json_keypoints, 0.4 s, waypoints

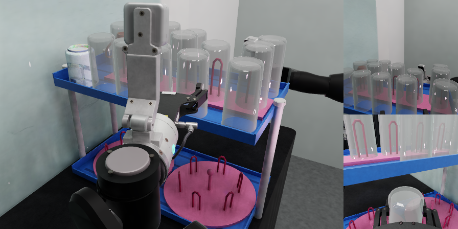R 460 -165 252, 41 91 4, 91 -41 -2, 55. L 397 181 421, 34 -94 0, -94 -34 0, 71. Camera 165 589 631, 44 -75 -49, -86 -50 0
{"right": {"points": [410.5, -274.2, 247.3, 425.6, -149.5, 252.4, 493.8, -180.1, 251.1]}, "left": {"points": [356.4, 293.6, 421.2, 354.0, 165.2, 420.8, 439.9, 196.1, 420.7]}}

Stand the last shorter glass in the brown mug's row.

{"right": {"points": [397.8, -325.5, 327.8, 422.4, -203.8, 327.8, 479.1, -231.7, 327.6]}, "left": {"points": [355.2, 293.3, 421.5, 354.0, 164.9, 420.7, 439.8, 196.6, 421.1]}}
